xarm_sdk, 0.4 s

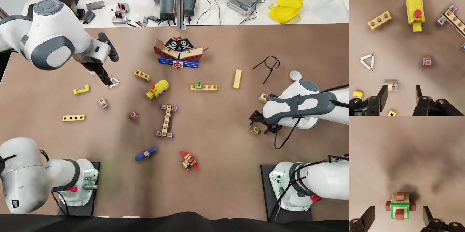R 242 -409 41, -22 15 -96, -56 -83 0, 78. L 401 333 293, 0 0 -100, -83 -55 0, 49. Camera 10 0 946, 31 4 -95, 1 -100 -4
right.set_servo_cartesian([241.8, -408.6, 40.7, 179.9, 15.2, -34.3])
right.set_gripper_position(752)
left.set_servo_cartesian([401.2, 332.8, 293.3, -179.9, -0.3, -56.3])
left.set_gripper_position(470)

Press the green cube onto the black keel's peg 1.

right.set_servo_cartesian([236.3, -407.7, 24.9, 179.7, 14.9, -34.1])
right.set_gripper_position(761)
left.set_servo_cartesian([401.3, 332.9, 293.3, -179.9, -0.3, -56.4])
